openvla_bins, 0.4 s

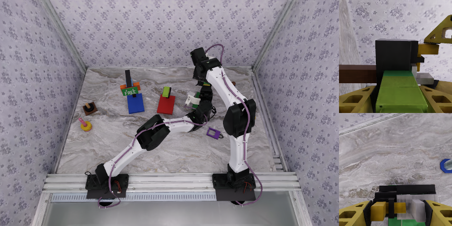R 187 -193 992, 22 -7 97, 94 29 -19, 50. L 197 -137 1009, 14 -88 46, -4 -47 -88, 39. Camera 957, -1 -50 -86

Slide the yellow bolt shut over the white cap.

131 121 112 138 127 130 195 128 128 129 128 127 128 220
